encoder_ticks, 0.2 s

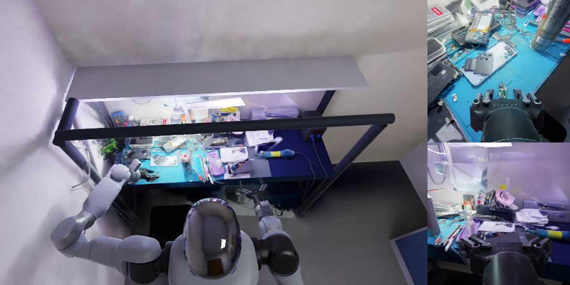R joints -105 72 32 128 13 -13 -1, 425 -220 129, 96 15 -24, 16 -99 2, 102. L joints 29 -22 28 -85 -45 32 33, 539 313 13, 40 -41 -82, -72 -69 0, 48. Camera -133 3 1338, 55 -3 -83, -6 -100 0
855,2865,2410,3504,2190,1900,2033,102,2382,1798,2362,1081,1531,2410,2425,48

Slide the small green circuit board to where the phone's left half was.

855,2865,2410,3504,2190,1900,2033,102,2372,1815,2355,1059,1523,2428,2429,50
